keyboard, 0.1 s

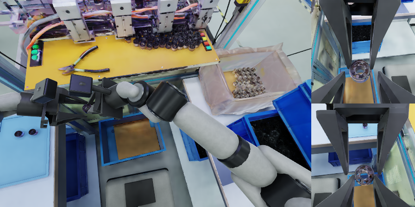R -150 400 149, -78 62 -8, -11 0 99, 24. L -176 405 144, 84 53 11, 12 1 -99, 42. Camera 652, 8 92 39, 100 -9 0

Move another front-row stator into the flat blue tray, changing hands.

R> x4 L> d1 x5
